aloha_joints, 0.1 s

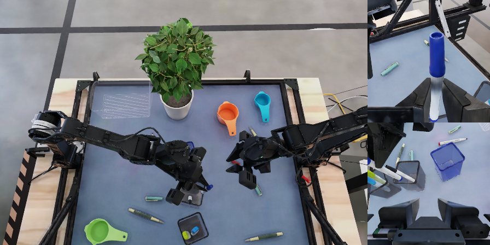R joints 12 69 49 -30 4 -157, -58 -130 169, -7 64 -77, 97 -14 -20, 35. L joints -11 103 76 -5 15 9, -139 -42 210, -41 -76 -51, -88 47 0, 10. Camera -295 29 1035, 41 -1 -91, -1 -100 1
[-0.191, 1.799, 1.319, -0.094, 0.264, 0.154, 0.13, 0.210, 1.209, 0.859, -0.523, 0.070, -2.744, 0.43]

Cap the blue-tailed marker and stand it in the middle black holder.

[-0.184, 1.836, 1.166, 0.090, 0.275, 0.165, 0.00, 0.144, 1.275, 0.852, -0.742, 0.030, -2.674, 0.43]
